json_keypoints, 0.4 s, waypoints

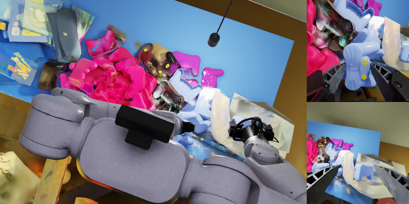R 252 -284 240, 55 18 -81, 27 -96 -4, 82. L 170 -83 104, 19 -22 -96, 20 -95 25, 57. Camera -10 -45 1699, 15 5 -99, 35 -94 0
{"right": {"points": [186.1, -305.7, 337.2, 238.8, -234.8, 241.3, 265.8, -333.0, 237.7]}, "left": {"points": [147.7, -57.0, 218.6, 177.9, -119.5, 113.4, 162.4, -46.6, 93.9]}}

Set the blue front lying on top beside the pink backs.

{"left": {"points": [149.9, -57.0, 279.3, 176.5, -100.6, 169.2, 169.1, -66.3, 159.8]}}
